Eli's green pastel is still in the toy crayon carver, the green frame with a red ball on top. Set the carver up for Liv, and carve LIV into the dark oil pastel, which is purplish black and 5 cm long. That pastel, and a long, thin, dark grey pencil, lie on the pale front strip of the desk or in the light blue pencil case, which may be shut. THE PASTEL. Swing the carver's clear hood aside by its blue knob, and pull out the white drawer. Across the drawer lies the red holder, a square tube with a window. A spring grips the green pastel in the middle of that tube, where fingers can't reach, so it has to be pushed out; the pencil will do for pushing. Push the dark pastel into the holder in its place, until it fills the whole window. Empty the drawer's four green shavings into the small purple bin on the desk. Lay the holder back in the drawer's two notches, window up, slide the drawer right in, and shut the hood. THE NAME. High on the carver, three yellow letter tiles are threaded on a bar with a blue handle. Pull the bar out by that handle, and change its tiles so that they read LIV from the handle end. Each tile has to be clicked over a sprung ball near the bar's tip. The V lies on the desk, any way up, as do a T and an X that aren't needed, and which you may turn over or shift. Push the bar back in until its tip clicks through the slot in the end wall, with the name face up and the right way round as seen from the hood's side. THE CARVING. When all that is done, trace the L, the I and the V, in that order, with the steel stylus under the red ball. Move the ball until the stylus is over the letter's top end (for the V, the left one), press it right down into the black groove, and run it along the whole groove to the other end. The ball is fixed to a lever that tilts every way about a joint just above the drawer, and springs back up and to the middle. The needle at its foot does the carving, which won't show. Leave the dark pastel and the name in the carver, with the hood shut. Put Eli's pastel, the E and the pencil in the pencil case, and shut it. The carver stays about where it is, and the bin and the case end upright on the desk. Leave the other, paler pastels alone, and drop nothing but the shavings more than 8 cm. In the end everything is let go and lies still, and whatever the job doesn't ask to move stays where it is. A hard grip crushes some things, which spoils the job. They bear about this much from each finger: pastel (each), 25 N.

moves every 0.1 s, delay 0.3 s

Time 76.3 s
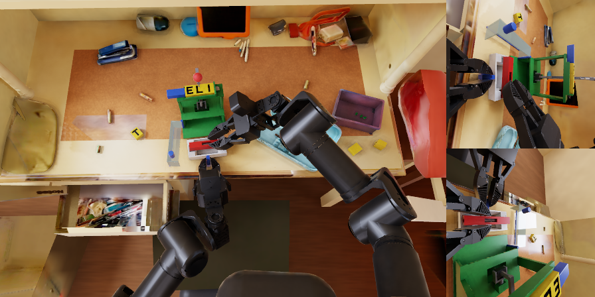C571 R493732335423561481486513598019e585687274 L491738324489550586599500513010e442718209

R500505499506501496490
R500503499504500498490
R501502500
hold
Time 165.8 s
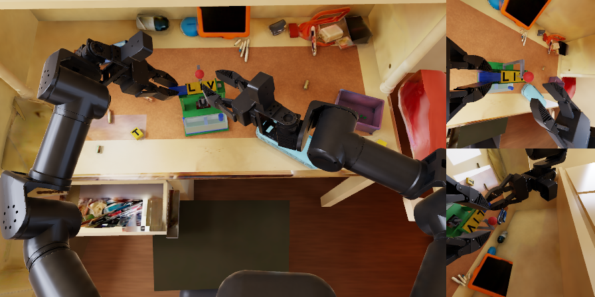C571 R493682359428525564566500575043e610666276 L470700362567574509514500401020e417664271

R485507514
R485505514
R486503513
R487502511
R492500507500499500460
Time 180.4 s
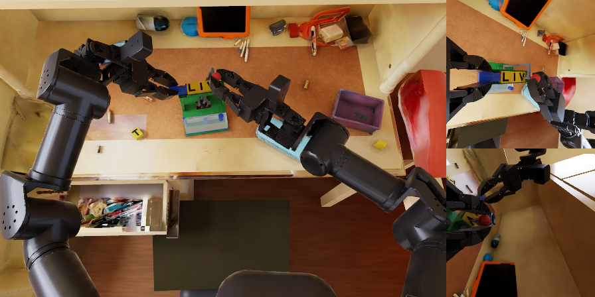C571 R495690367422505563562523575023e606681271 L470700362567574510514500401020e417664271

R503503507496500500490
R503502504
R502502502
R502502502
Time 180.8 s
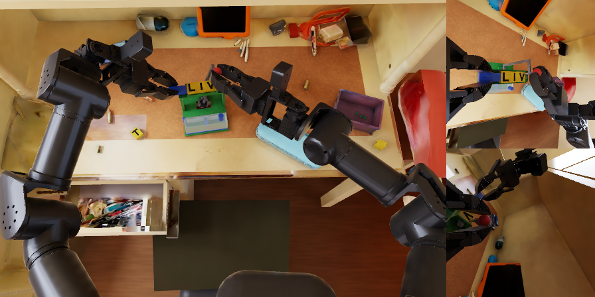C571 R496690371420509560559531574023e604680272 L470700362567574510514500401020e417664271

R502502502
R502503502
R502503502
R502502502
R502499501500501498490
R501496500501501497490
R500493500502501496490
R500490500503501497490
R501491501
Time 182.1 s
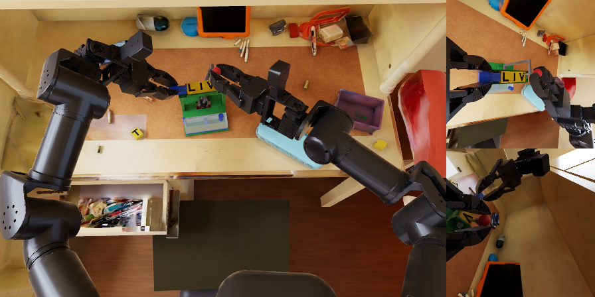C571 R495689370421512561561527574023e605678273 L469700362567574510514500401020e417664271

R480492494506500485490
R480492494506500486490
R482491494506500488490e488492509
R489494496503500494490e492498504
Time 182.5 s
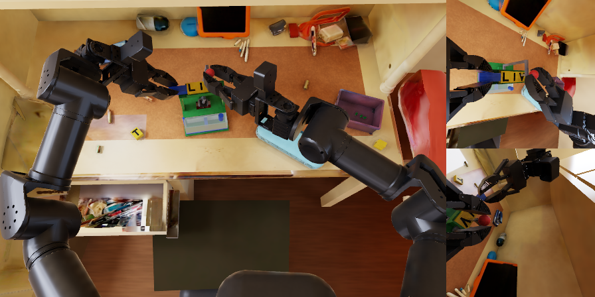C571 R489689368425522563566510575023e603674276 L470700362567574510514500401020e417664271

R496493499
R499495500
R499495500
R499496500
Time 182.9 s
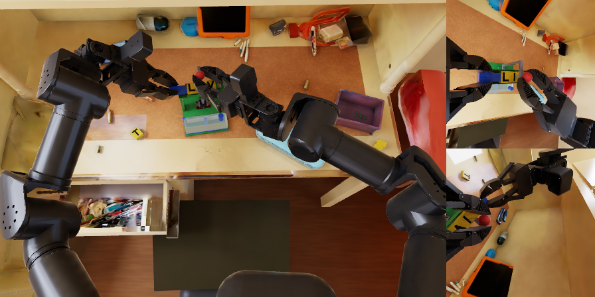C571 R485688366428527564566500575023e600671279 L470700362567574510514500401020e417664271

R499496500
R499496500
R499497500
R499498500
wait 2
R499499500501500500522
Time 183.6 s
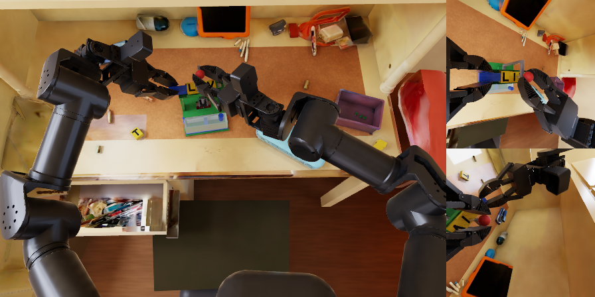C571 R485687366428527564566500575023e600671279 L470700362567574510514500401020e417664271

R499499500501500500522
R499500500500500500519
R500501500500500500509
hold
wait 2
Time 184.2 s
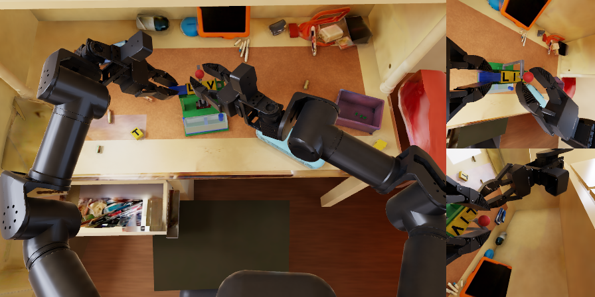C571 R485686366427526564566500575042e600671279 L470700362567574510514500401020e417664271

hold
R508498494 L500500500500500500521
R514496488 L500500500500500500521
R523492480 L490496499500500500518
R528489474 L480493497500500500508
R524490478 L469491489
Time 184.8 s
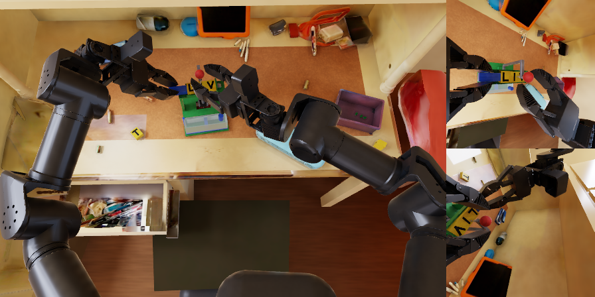C571 R486686365428526564566500575044e602671278 L470700362567574510514500401026e416664271

R517492483 L466491480
R508496490 L472495478
R503498497e502504497 L481499480
Re498505499 L492501488
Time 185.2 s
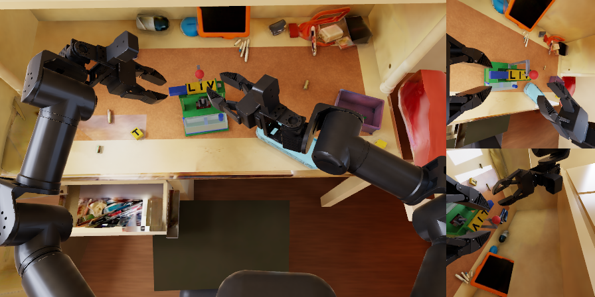C571 R496683356428526564566500575044e612670273 L461697358567573510514501401039e412663268

L497502496
L501502499
hold
hold
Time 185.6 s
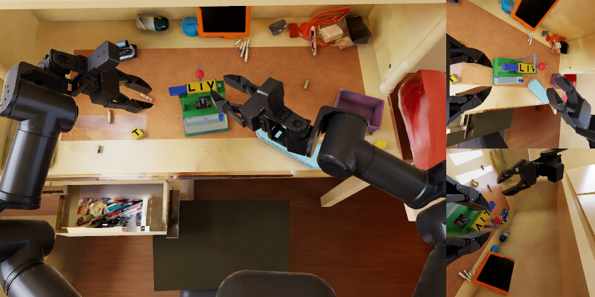C571 R498682355428526564566500575044e614670271 L455695352567574510514501401039e406663262

hold
hold
hold
hold
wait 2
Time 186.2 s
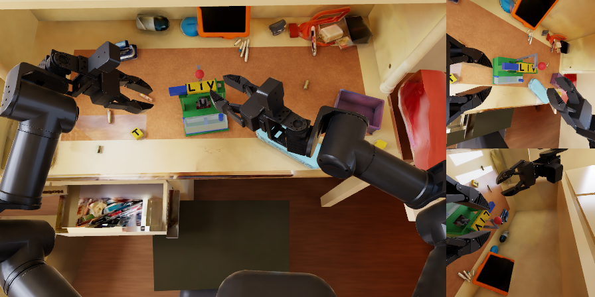C571 R497682355428526564566500575044e614671271 L455696352567574510514500401039e406663262

hold
hold
hold
hold
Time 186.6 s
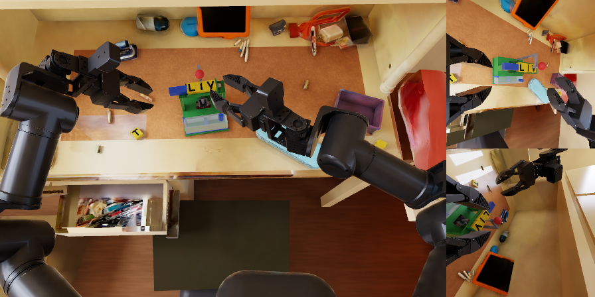C571 R497682355428526564566500575044e614671271 L455696352567574510514500401039e406663262

done
